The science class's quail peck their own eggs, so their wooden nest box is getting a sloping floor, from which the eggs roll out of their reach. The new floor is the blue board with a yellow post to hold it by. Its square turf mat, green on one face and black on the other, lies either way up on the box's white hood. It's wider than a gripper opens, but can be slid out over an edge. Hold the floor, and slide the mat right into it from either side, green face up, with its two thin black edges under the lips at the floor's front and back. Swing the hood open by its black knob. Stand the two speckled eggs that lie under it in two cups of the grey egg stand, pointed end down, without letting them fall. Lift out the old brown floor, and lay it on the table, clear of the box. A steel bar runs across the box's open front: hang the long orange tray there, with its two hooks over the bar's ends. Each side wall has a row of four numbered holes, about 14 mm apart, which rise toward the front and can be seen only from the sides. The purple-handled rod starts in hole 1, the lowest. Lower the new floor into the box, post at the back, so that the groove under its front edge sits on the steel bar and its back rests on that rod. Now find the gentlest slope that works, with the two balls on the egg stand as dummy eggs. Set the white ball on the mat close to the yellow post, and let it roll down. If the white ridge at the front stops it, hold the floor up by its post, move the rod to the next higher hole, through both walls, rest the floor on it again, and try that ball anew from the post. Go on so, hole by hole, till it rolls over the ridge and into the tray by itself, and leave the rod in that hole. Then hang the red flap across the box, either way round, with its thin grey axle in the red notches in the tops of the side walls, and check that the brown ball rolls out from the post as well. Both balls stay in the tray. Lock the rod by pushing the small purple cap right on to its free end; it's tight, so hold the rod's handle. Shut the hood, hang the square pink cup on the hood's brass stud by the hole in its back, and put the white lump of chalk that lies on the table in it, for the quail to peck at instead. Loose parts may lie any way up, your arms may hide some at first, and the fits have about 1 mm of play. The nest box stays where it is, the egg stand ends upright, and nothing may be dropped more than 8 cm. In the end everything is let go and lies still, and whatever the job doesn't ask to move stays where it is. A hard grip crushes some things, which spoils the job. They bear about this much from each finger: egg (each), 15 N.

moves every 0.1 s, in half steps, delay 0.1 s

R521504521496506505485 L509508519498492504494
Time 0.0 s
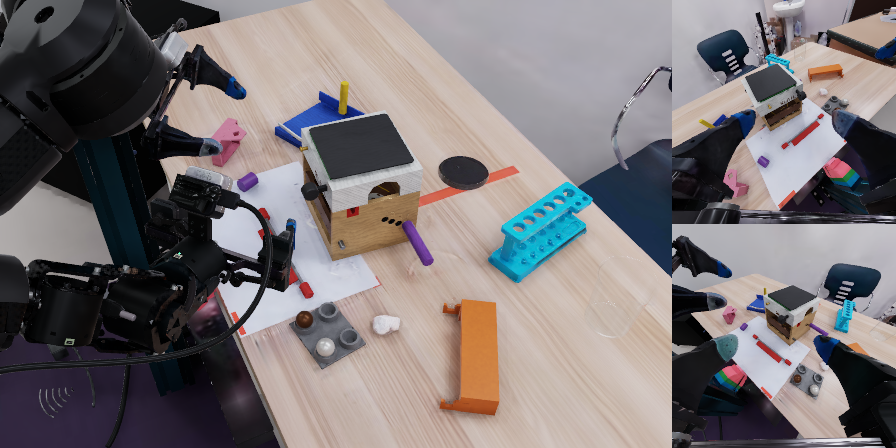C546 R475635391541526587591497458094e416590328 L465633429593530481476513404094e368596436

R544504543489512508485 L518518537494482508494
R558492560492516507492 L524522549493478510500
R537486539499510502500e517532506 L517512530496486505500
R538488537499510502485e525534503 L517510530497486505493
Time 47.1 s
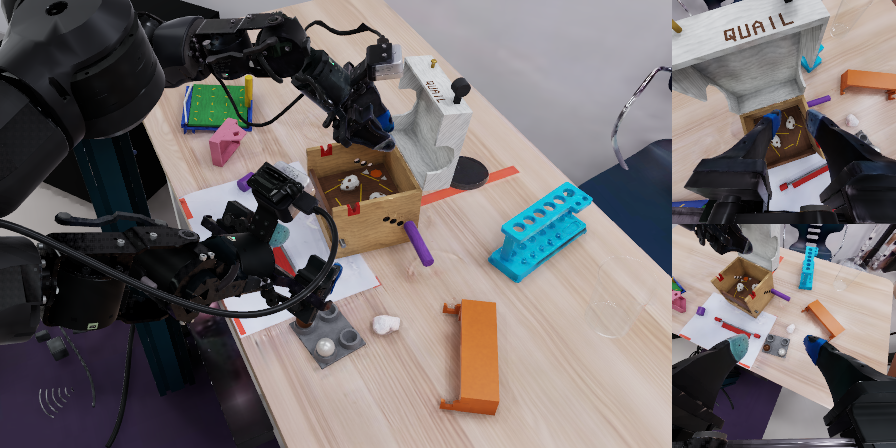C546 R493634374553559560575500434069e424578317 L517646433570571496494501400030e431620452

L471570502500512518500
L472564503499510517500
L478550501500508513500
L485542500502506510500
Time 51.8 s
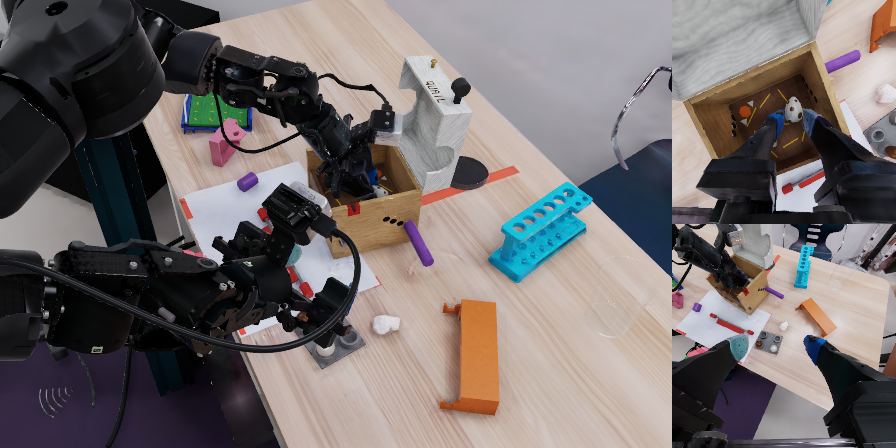C546 R497634365552559561576500435069e425578317 L513668432555583493486501401021e433619452

R533500443 L484492497510516489500
R540502428 L482492492510520487500
R526500455e510512498 L486496496506512492500
R526500453e512512499 L486496496505512494500
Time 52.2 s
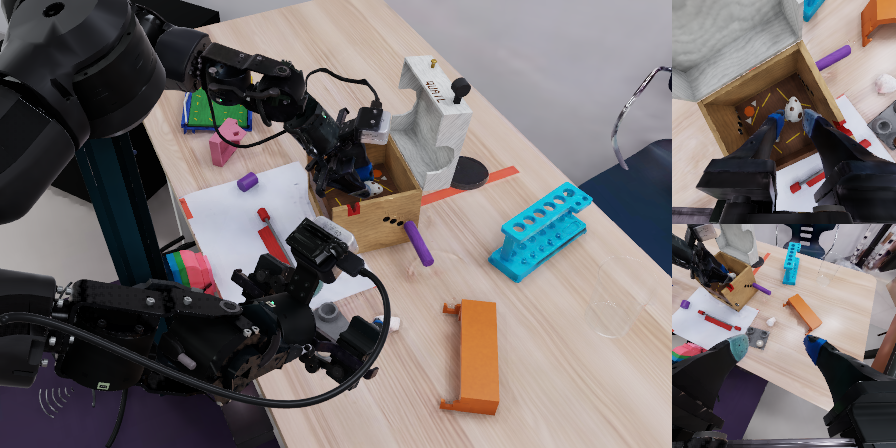C546 R503634355553559561575500434069e427580316 L510666432560580493478508403021e429619455

R531498444 L487492494510518489500
R540500428 L484490492510520487500
R526500455 L486496493505514494500
R507504479 L483492494509518491500
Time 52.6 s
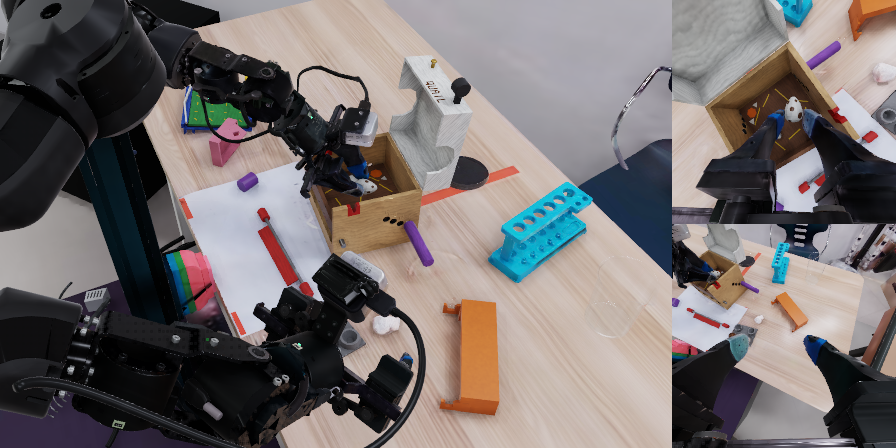C546 R509633344554558561575499434069e432581314 L508665431564576491468515406021e426619458

R496504494 L480486491513526482500
L474486490516530481500
R496502498 L470490493517530483500
L473486492515530483500
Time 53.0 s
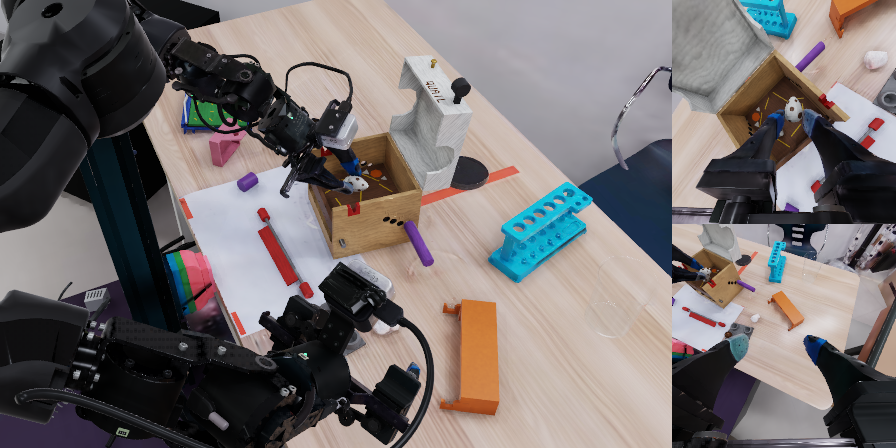C546 R510633343554559560575499434069e433580314 L505661429571569486455529415021e422617462

L473484492515532483500
L471486491517532483500
L473486492517530482500
L473486492515530483500
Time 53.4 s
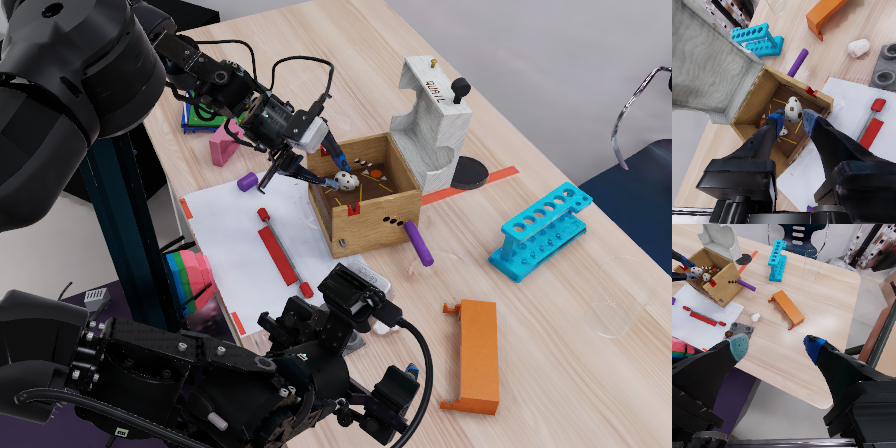C546 R509633343554559560575499434069e433579314 L500658427576561477444545431021e417614468

L471486491515530483500
L472486494515530483500
L473486492515530483500
L475486493517530482500e476486513
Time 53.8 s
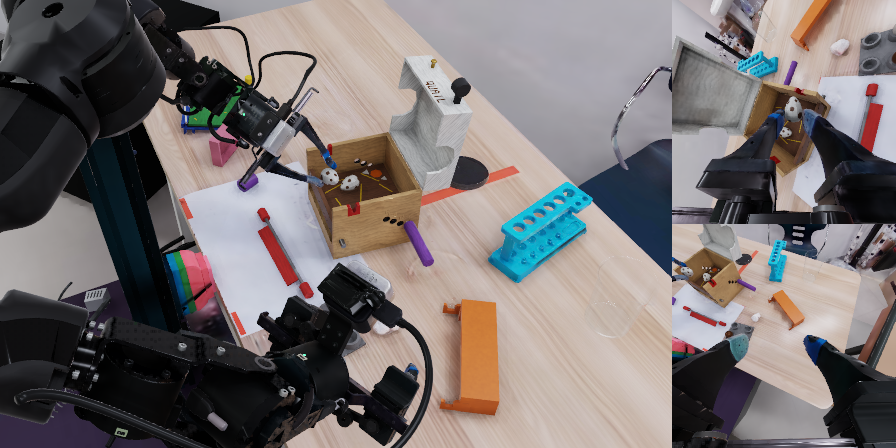C546 R509633343554559560575500434069e433579314 L495655425578553467438560449021e414611472

L476484491517530482500e478488510
L477490487515528487500
L479498484516530490500
L488504479519532491500
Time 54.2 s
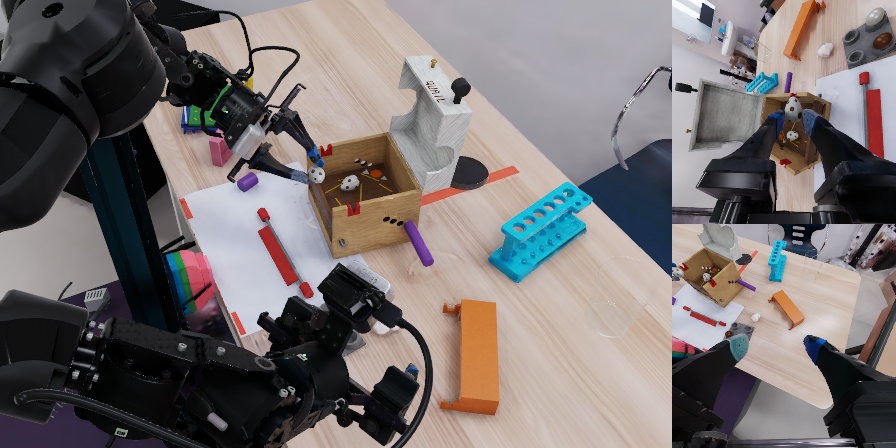C546 R509633343554559560575500434069e433579314 L491652423576549457437573471021e411608475

L499508479521530492500
L506518474521530497500e518516486
L511524467522530499500e524524476
L515526463522528501500
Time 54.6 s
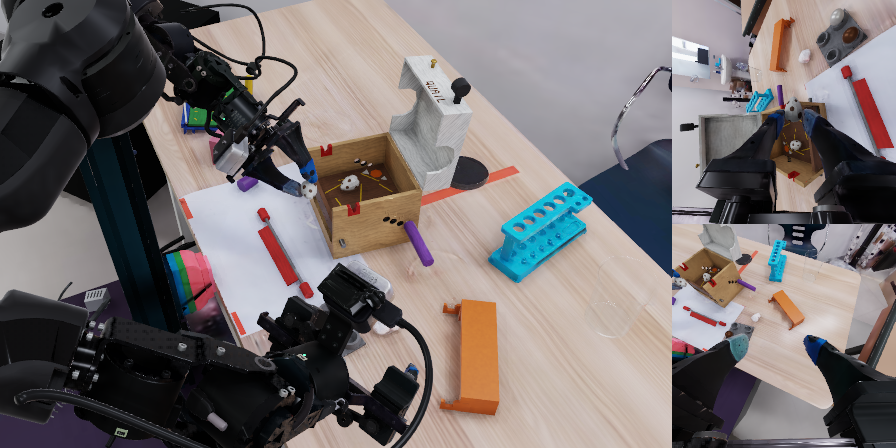C546 R509633343554559560575500434069e433579314 L489655418567554449437577499021e414609475

L511530457522530504500
L519524460523530502500
L519522460522530499500e543520469
L519524460522530499500e541520464
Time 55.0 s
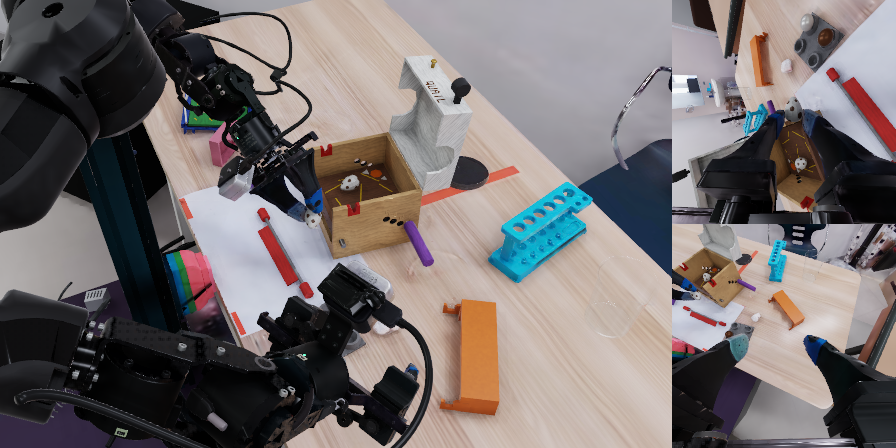C546 R509633343554559560575500434069e433579314 L490662411554565447437573525021e422612470

L516526457521528503500
L514526456522530504500
L518524457524532500500
L519524460524532500500e552506456
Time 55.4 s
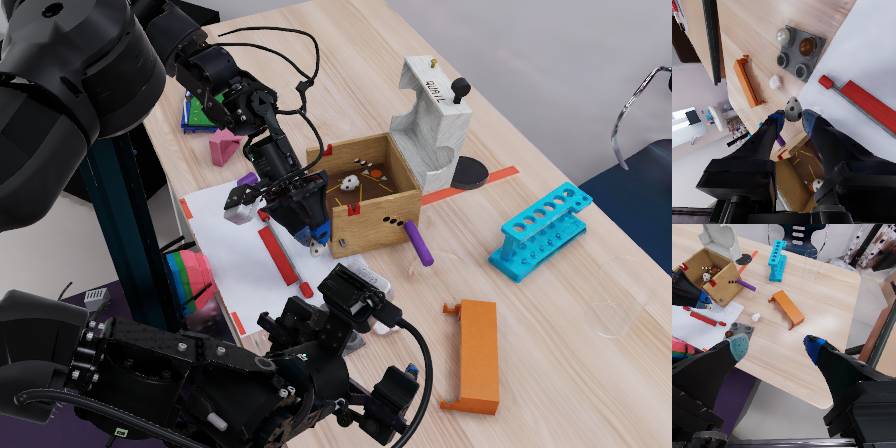C546 R509633343554559560575500434069e433579314 L492668404542575449443565550021e431614464

L517524459524532500500e548508449
L515522458519526502500
L512518464517522501500
L513514473515518500500
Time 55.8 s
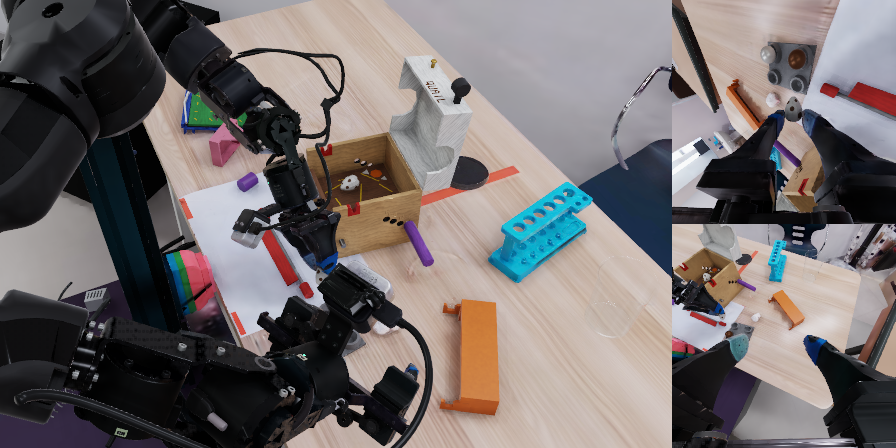C546 R509633343554559560575500434069e433579314 L494674397531583454455555570021e440615457

L510506483509512500500
L509504486508510502500e511502476
L505508489508510502500e509502476
L504508482505508503500
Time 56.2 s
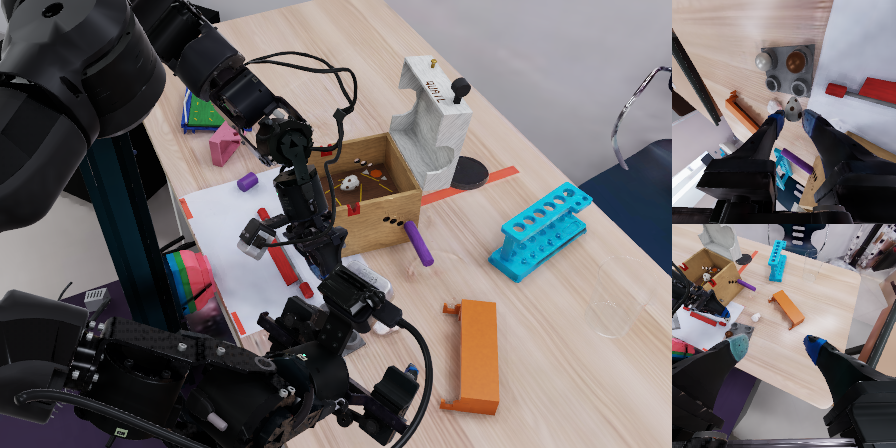C546 R509633343554559560575500434069e433579314 L496676395527587459462549578021e445614452

L498512481507510503500
L502510486508510502500
L506506487509510500500
L506504492504506500500
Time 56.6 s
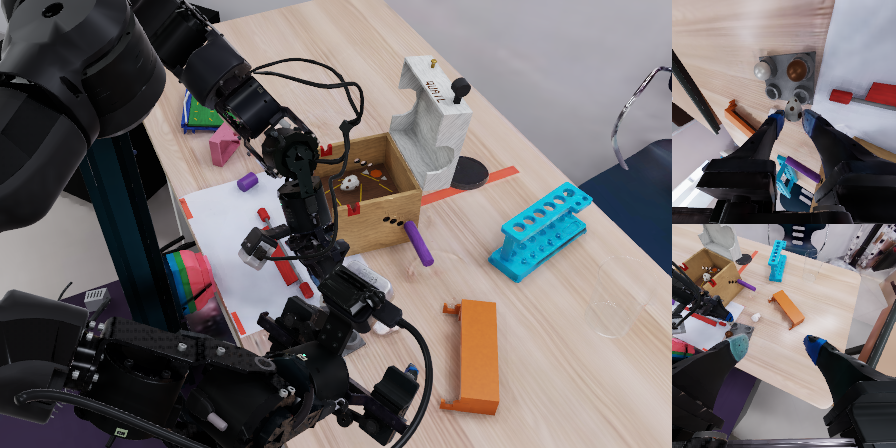C546 R509633343554559560575500434069e433579314 L495678392523590462465544583021e447614448

L503500493
hold
hold
hold
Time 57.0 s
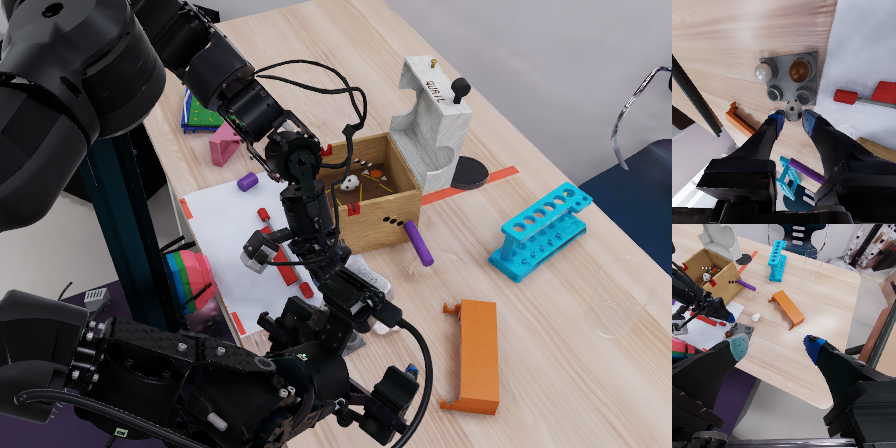C546 R509633343554559560575500434069e433579314 L496679391522590462467543584021e448613446

hold
L501506503
L500512504
L499514506500498500500
L498512504
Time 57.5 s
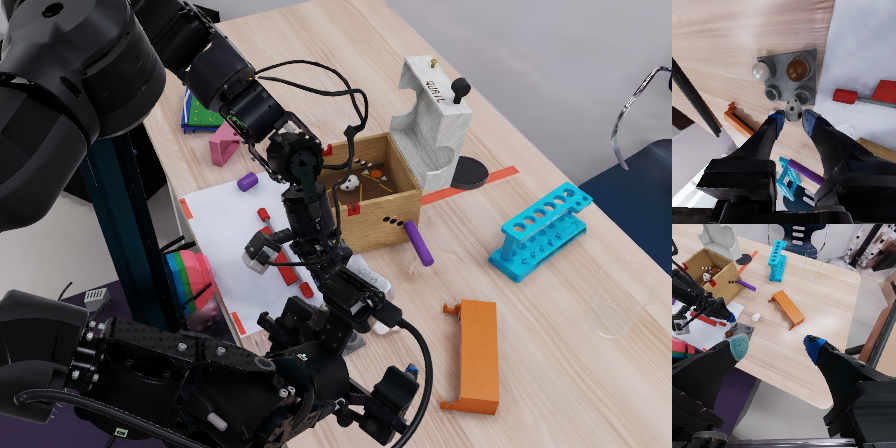C546 R509633343554559560575500434069e433579314 L496680392522590462467543584021e448613446

L499512502
L497516501
L496512498
L495508497499500502514
